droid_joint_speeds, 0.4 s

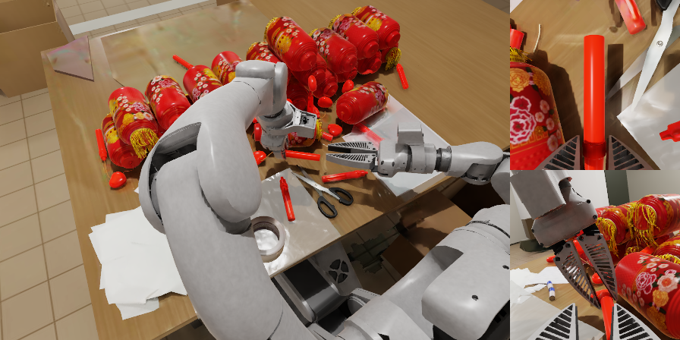R joints -123 -22 66 -161 77 -59 29, 365 -174 112, 74 64 -21, 61 -77 -18, 31. L joints -59 10 136 -97 -63 -1 -48, 473 -97 59, 10 -30 -95, -66 70 -29, 23. Camera 55 287 749, 48 -33 -81, -56 -83 0

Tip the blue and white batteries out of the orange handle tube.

[-0.14, 0.02, 0.21, -0.06, -0.12, 0.17, 0.23, 0.73, -0.02, -0.19, -0.03, -0.10, -0.03, 0.23, 0.20, 1.00]
